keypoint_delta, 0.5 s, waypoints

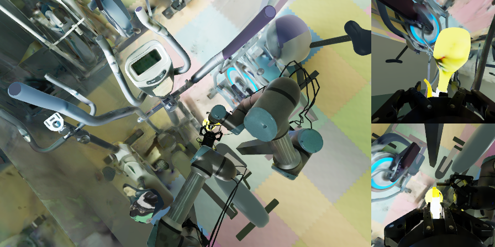R 173 1352 223, 0 100 0, -34 0 -94, 31. L 191 1374 212, 32 0 95, -93 18 31, 88. Camera 2190, 0 99 15, 100 0 0

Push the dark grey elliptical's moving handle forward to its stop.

R535501522490501471509501529 L419456382484502496478507515
